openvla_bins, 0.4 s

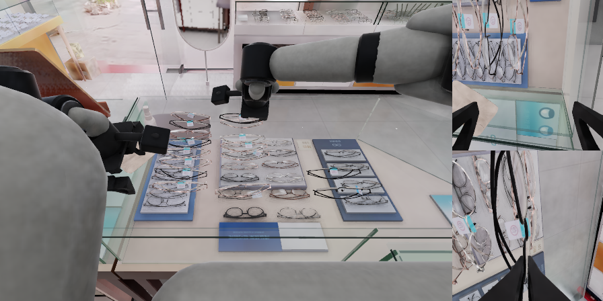R 79 -105 634, 7 28 96, 12 -96 27, 3. L -186 41 456, 18 56 81, 0 82 -57, 89. Base. Camera 668, -1 -70 -71

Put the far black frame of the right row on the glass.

157 141 115 125 126 129 0 128 128 128 128 128 128 252 128 128 128
